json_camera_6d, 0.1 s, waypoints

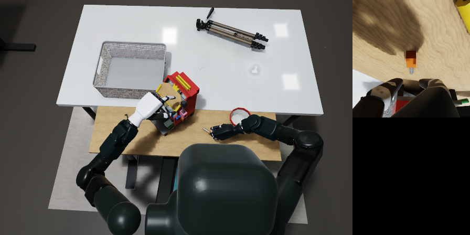R 183 69 1150, -45 0 89, -59 75 -30, 24, tips -30 59 214, -22 100 207, -28 67 143, -46 80 131, -69 90 130. L -9 -55 945, 92 -15 36, -2 -93 -36, 53, tips 4 55 219, -1 126 214, 16 73 152, 34 84 140, 58 94 142. Camera 1137, -1 -39 -92
{"right": {"position": [0.183, 0.069, 1.150], "rotation": [0.667, 0.664, 0.337, -0.595, 0.748, -0.296], "gripper": 0.024, "thumb": [-0.030, 0.059, 0.214], "index": [-0.022, 0.100, 0.207], "middle": [-0.028, 0.067, 0.143], "ring": [-0.046, 0.080, 0.131], "little": [-0.069, 0.090, 0.130]}, "left": {"position": [-0.009, -0.055, 0.945], "rotation": [-0.387, -0.321, 0.864, -0.018, -0.935, -0.355], "gripper": 0.053, "thumb": [0.004, 0.055, 0.219], "index": [-0.001, 0.126, 0.214], "middle": [0.016, 0.073, 0.152], "ring": [0.034, 0.084, 0.140], "little": [0.058, 0.094, 0.142]}}

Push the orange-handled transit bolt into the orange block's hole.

{"right": {"position": [0.183, 0.070, 1.151], "rotation": [0.665, 0.665, 0.340, -0.594, 0.747, -0.298], "gripper": 0.030, "thumb": [-0.030, 0.060, 0.214], "index": [-0.022, 0.099, 0.207], "middle": [-0.028, 0.067, 0.143], "ring": [-0.046, 0.080, 0.131], "little": [-0.069, 0.090, 0.130]}, "left": {"position": [0.002, -0.058, 0.947], "rotation": [-0.372, -0.304, 0.877, -0.010, -0.943, -0.331], "gripper": 0.060, "thumb": [0.004, 0.057, 0.219], "index": [-0.001, 0.126, 0.214], "middle": [0.016, 0.073, 0.152], "ring": [0.034, 0.084, 0.140], "little": [0.058, 0.094, 0.142]}}
